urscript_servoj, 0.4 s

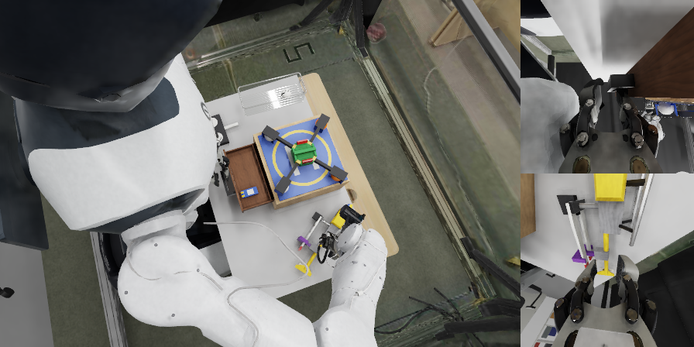R joints 0 -43 -40 -80 6 -5 47, 361 -304 88, -10 9 -99, 59 -80 -14, 35. L joints 65 -42 4 -115 -100 -2 24, 100 18 101, 10 -64 -76, 100 6 8, 23. Camera 145 -257 1072, 8 25 -96, 95 -32 0
servoj([0.0049, -0.7580, -0.7050, -1.3932, 0.1069, -0.0812, 0.8148]) # right
rq_move(180) # right
servoj([1.1278, -0.7353, 0.0666, -2.0089, -1.7412, -0.0305, 0.4237]) # left
rq_move(206) # left

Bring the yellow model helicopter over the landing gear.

servoj([-0.0464, -0.7889, -0.7041, -1.3466, 0.1085, -0.0785, 0.7659]) # right
rq_move(182) # right
servoj([1.1242, -0.7355, 0.0666, -2.0089, -1.7429, -0.0285, 0.4238]) # left
rq_move(205) # left
